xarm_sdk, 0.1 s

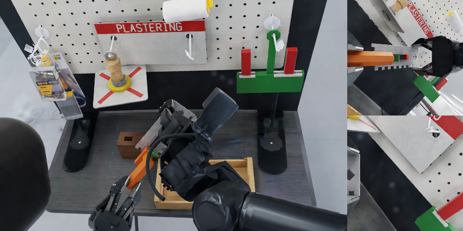R 511 -104 279, 90 13 -41, -19 -73 -65, 60. L 389 15 175, 90 -39 19, -17 -73 -66, 24. Camera 9 -202 883, 63 14 -76, 8 -99 -12
right.set_servo_cartesian([510.7, -104.3, 279.3, -122.0, -39.5, -60.0])
right.set_gripper_position(477)
left.set_servo_cartesian([389.3, 14.9, 174.6, -73.7, -46.3, -125.3])
left.set_gripper_position(191)

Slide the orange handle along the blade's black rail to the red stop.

right.set_servo_cartesian([510.7, -104.3, 279.3, -122.0, -39.5, -59.9])
right.set_gripper_position(373)
left.set_servo_cartesian([394.3, 10.8, 179.8, -73.5, -46.6, -125.2])
left.set_gripper_position(84)
